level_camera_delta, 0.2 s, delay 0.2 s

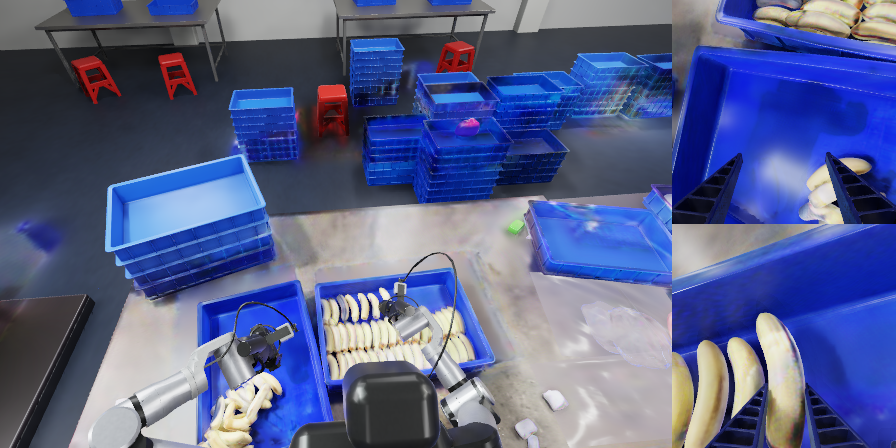R 198 1208 731, -15 67 73, 97 23 -1, 32. L -203 1041 490, 24 81 54, 48 39 -79, 74. Camera 1253, -1 71 70, 100 1 0

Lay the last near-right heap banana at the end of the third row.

R498520500499499499514 L500500500500500500501
